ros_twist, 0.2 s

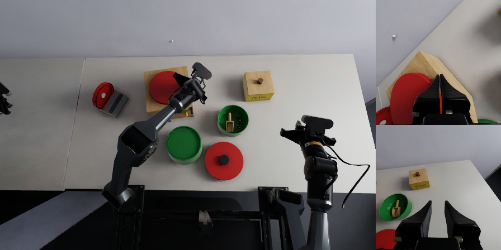R 244 -353 258, 75 -16 -64, -20 -98 1, 24. L 464 43 151, 58 6 -81, -50 -76 -41, 0. Camera -1 1 1031, 30 5 -95, 1 -100 -5

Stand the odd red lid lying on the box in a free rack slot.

right_twist: {linear: {x: 0.000, y: 0.000, z: 0.000}, angular: {x: 0.00, y: 0.00, z: 0.00}}
right_gripper: {position: 0.024}
left_twist: {linear: {x: -0.005, y: 0.020, z: 0.002}, angular: {x: 0.03, y: 0.04, z: 0.01}}
left_gripper: {position: 0.000}
